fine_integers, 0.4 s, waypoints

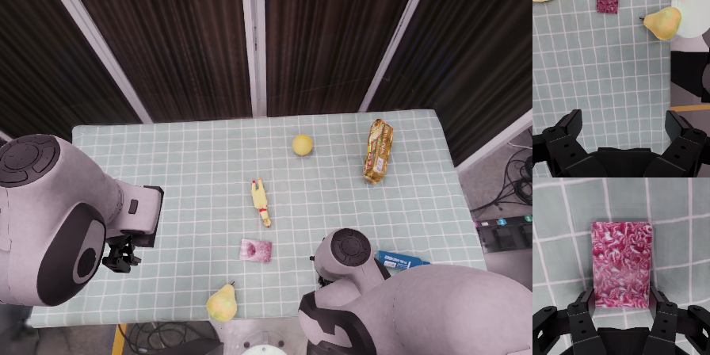R 312 -146 15, 0 0 -100, -100 4 0, 53. L 320 247 295, -3 1 -100, -100 0 3, 85. Camera 198 -12 915, 38 3 -92, 5 -100 -1
31223,-14589,1493,-21768,22608,-43,5341,32030,24734,29498,22095,-22143,-369,8492

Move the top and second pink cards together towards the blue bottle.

31213,-14389,1493,-21829,22606,-47,6755,32028,24733,29495,22094,-22142,-370,8491
